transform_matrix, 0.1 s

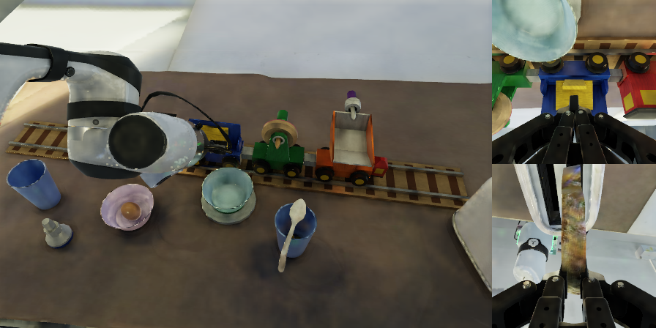R 346 -498 303, -46 -13 -88, 20 -98 4, 13. L 519 156 135, 67 -6 -74, 8 100 0, 1. Camera 9 2 705, 63 8 -77, 9 -100 -3
right matrix: 0.868 0.195 -0.457 0.346 0.154 -0.980 -0.127 -0.498 -0.473 0.039 -0.880 0.303; gripper: 0.013
left matrix: -0.741 0.085 0.667 0.519 0.063 0.996 -0.057 0.156 -0.669 0.000 -0.743 0.135; gripper: 0.001

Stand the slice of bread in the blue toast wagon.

right matrix: 0.885 0.083 -0.458 0.362 0.061 -0.996 -0.063 -0.452 -0.461 0.028 -0.887 0.304
left matrix: -0.741 0.085 0.666 0.519 0.063 0.996 -0.057 0.157 -0.669 0.000 -0.744 0.135; gripper: 0.000
